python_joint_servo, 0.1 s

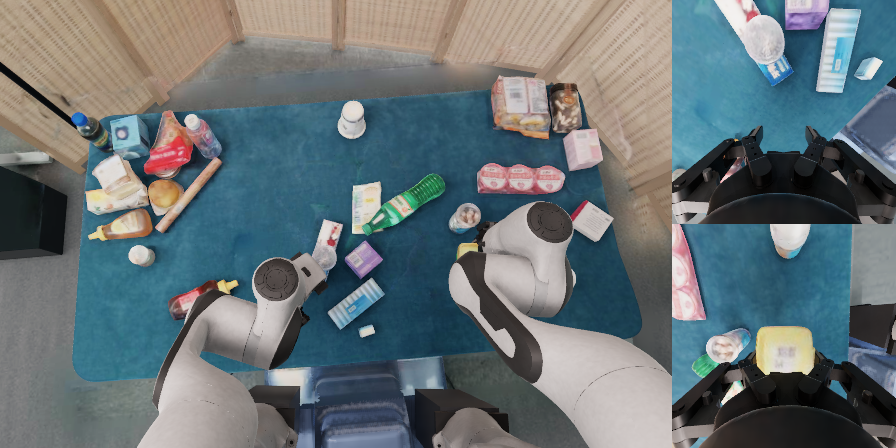R joints -12 -10 13 -155 5 143 44, 396 -241 143, -3 1 -100, -100 3 3, 79. L joints -9 -16 -4 -170 3 151 -12, 301 186 100, -4 5 -100, -75 -66 0, 68. Camera 239 75 1100, 24 0 -97, 2 -100 0
right.servo_j([-0.208, -0.180, 0.233, -2.699, 0.089, 2.494, 0.769])
right.gripper.move(0.079)
left.servo_j([-0.164, -0.284, -0.069, -2.968, 0.052, 2.633, -0.216])
left.gripper.move(0.068)

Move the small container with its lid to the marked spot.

right.servo_j([-0.254, -0.141, 0.170, -2.664, 0.034, 2.517, 0.622])
right.gripper.move(0.039)
left.servo_j([-0.265, -0.237, -0.126, -2.947, -0.046, 2.677, -0.278])
